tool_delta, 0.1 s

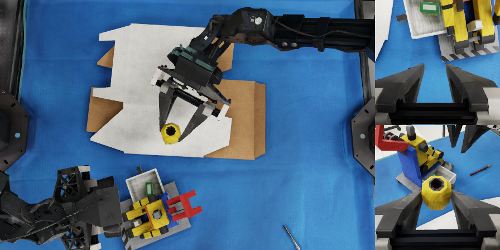R -12 629 122, -44 40 -81, -88 0 48, 35. L -150 684 -16, 37 92 11, 17 5 -98, 28. Camera 789, 2 98 20, 100 -2 0

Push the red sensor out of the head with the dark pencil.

R500500500500500500465 L469486515496482507499
